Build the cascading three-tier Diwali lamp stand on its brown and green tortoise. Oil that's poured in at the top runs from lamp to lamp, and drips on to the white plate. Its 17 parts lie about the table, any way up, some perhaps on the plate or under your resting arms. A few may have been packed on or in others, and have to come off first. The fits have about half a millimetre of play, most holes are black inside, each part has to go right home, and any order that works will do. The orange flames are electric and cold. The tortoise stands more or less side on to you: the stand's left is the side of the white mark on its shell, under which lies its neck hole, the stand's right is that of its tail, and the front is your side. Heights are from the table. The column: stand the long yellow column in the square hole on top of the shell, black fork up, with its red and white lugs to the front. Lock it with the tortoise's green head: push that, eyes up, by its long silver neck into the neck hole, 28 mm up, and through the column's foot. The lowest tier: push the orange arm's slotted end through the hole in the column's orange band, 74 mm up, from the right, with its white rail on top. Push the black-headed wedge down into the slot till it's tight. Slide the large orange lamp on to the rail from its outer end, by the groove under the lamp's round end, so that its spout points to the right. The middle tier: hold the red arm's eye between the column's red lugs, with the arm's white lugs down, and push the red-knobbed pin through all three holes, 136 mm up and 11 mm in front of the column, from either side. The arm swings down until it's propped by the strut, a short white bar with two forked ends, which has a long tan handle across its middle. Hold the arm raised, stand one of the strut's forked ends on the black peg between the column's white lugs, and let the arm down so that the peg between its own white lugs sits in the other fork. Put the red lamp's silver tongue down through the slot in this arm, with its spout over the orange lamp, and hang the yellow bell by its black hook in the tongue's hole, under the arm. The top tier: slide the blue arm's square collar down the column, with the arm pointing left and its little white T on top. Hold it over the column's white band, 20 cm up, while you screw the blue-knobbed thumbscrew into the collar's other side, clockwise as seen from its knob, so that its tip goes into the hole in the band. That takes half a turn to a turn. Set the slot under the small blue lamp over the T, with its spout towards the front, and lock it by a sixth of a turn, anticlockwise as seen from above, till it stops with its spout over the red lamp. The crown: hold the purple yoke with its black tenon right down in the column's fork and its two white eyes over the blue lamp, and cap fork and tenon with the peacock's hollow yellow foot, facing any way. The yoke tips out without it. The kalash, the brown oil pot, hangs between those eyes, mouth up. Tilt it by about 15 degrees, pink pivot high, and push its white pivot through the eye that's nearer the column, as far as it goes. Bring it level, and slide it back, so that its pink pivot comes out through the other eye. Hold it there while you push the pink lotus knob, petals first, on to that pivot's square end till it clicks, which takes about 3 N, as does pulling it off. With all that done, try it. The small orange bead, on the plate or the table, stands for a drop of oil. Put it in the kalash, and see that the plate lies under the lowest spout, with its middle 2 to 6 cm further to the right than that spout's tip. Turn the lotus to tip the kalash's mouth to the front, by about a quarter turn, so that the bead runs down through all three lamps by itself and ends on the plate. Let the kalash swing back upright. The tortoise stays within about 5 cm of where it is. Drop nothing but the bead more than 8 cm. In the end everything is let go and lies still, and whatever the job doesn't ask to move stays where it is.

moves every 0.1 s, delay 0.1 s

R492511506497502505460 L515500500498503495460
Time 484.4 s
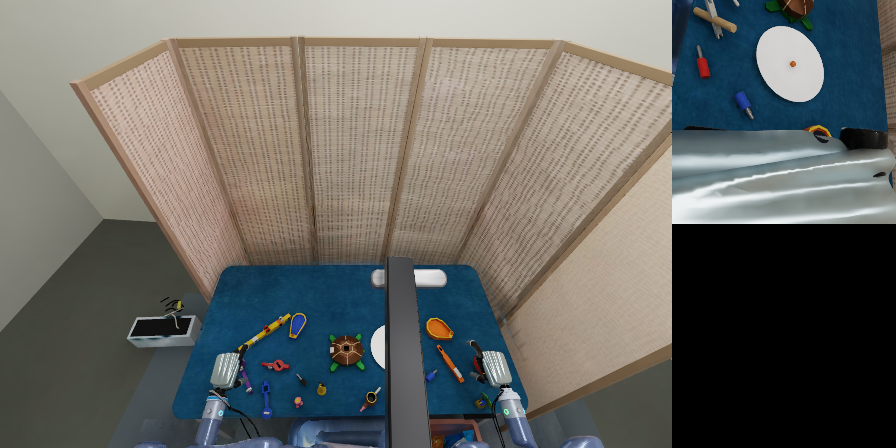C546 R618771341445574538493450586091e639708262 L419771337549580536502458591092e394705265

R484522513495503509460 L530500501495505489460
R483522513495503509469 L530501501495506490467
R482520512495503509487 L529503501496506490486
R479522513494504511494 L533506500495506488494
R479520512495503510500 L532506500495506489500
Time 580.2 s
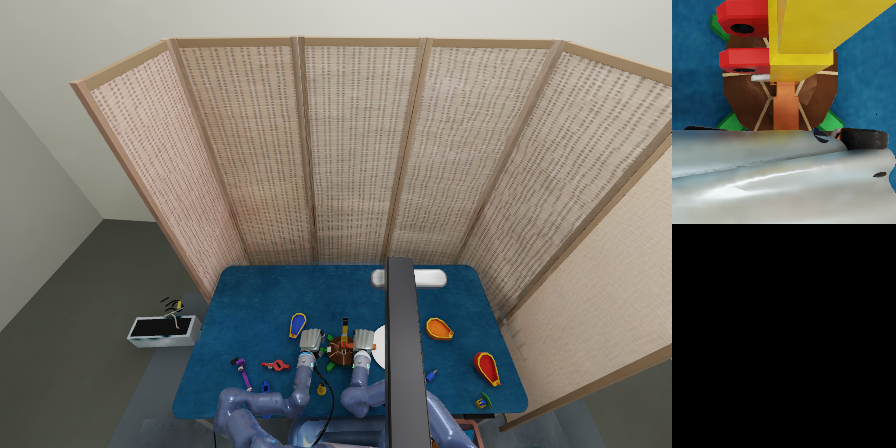C546 R521809369476597506503494600020e552730315 L483808368549587500503499600032e422742301

R491499500
R490499499
R490500499e489496496
R492500500e491496497
R496500500
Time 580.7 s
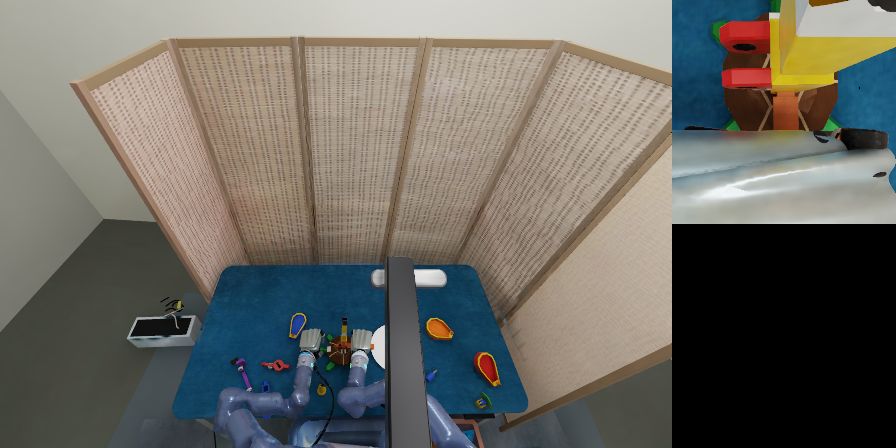C546 R519809369475597507503494600020e549729314 L483808368549587500503499600032e421741301

R498500499
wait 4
R499500500500500499517 L495488492502505504505
R499500500500500499517 L490476484503511507505
R500500500500501500513 L489479488503509506500
L487485486503510508500
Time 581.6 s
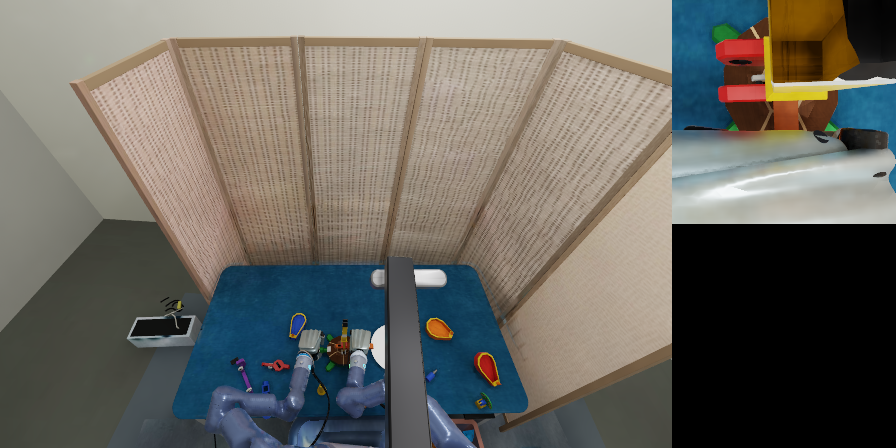C546 R518809369476597507503494600025e548729313 L482803364545589498511497599032e418738301

L487486480503514510500
R501496499 L484489478504516511500
R501492498e497488502 L484494478504516511500
R503485498e499482505 L485500476504516510500
R505481498 L485503477504516510500
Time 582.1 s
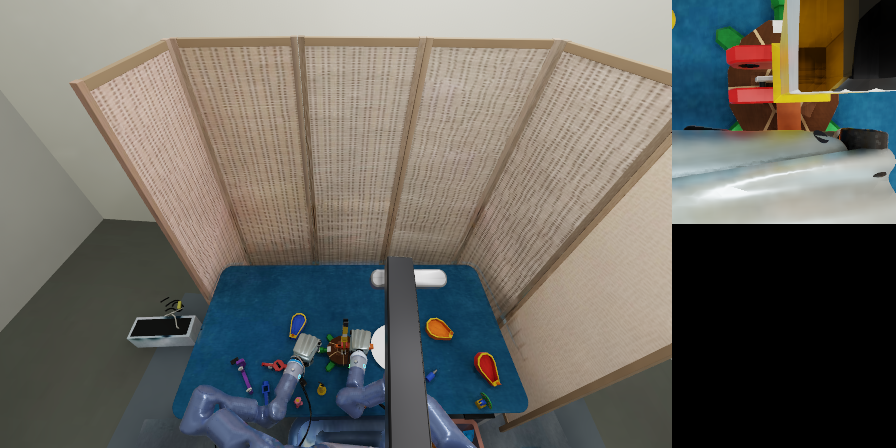C546 R518807369475597506503494600026e548726314 L475797354527596495538494592032e407725297

R507476499 L484509476504516511500
R507474499 L484512477504516511500
R505483501 L485519478504515510500
R502494501 L488520482503513509500
L491519485502510507500
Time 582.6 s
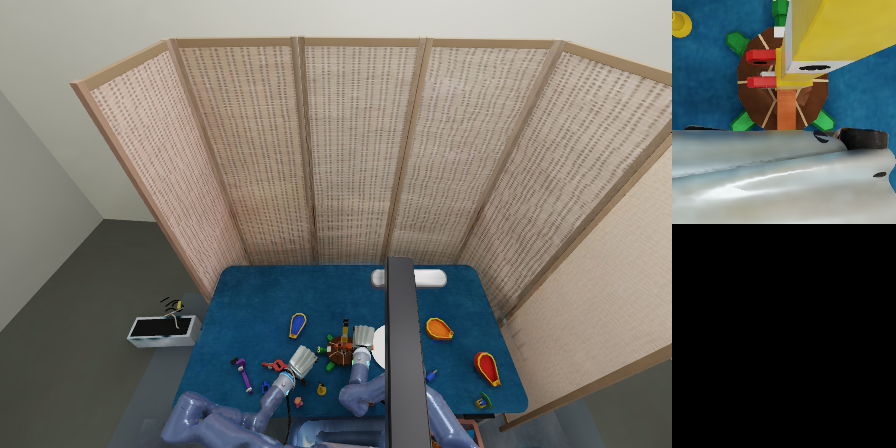C546 R520798368476597507504494600026e550718317 L469802343509600497562497578032e403719292

L495510492501506504500
L497511494501503502500
L498512496501503502500
L498512495500503502500
L498509497
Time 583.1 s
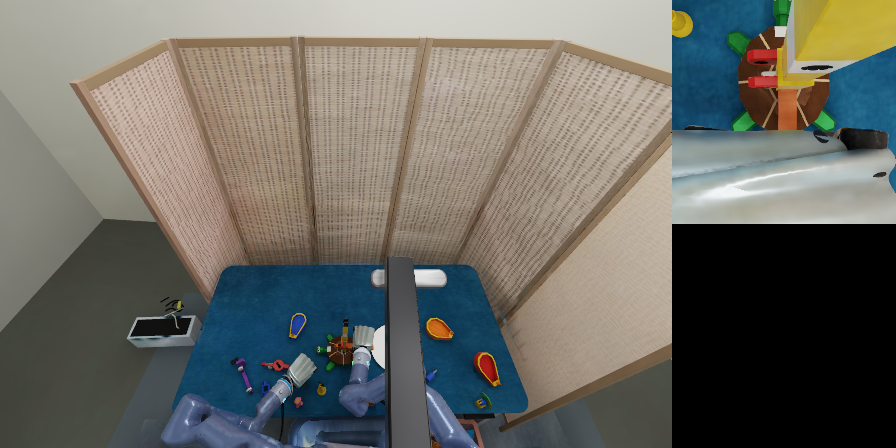C546 R520798368476597507504494600026e550718317 L466809339502600498569500572033e403721291

L499508497501502501500
L499507497
Re496495499 L499507497
Re496495499 L498507498500501501500
L499506497
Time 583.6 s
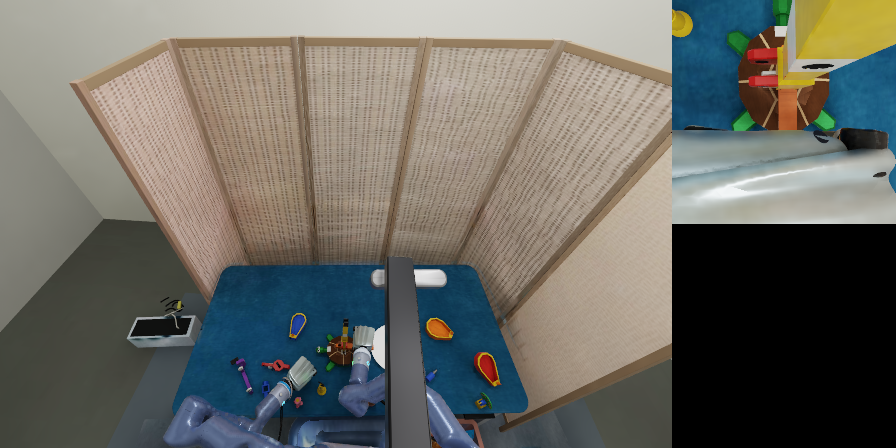C546 R520798368476597507504494600027e549718317 L466812338501600499571500570033e403723291

L499504498
L500502499
hold
hold
hold
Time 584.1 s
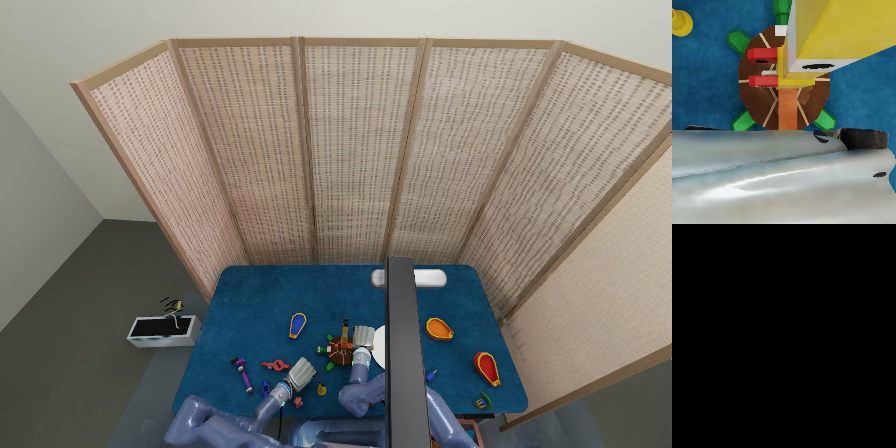C546 R520798368476597506504494600027e549717317 L465813338500600499572500570033e404724291

hold
L500507500500500500505
L500514500500500500505
L500517499
L501517499
